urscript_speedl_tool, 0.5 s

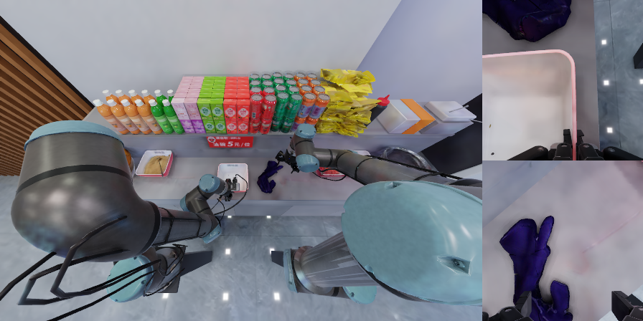R 264 710 399, 0 100 -1, 77 0 -64, 87. L -57 805 287, 25 94 21, 0 22 -98, 6. Camera 877, 0 84 54, 100 0 0

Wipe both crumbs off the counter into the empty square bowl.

speedl(in_tool([0.000, 0.000, 0.000, 0.00, 0.00, 0.00]), a=5) # right
rq_move(0) # right
speedl(in_tool([0.000, -0.001, -0.004, 0.00, 0.01, 0.00]), a=5) # left
rq_move(154) # left
